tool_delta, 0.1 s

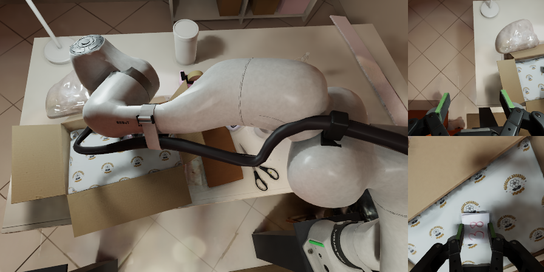R -186 692 281, 5 99 -17, 96 -9 -26, 48. L -587 397 152, -8 87 48, 99 0 17, 91. Camera 809, 7 92 39, 100 -8 0

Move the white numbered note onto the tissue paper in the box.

R499502499499500500460
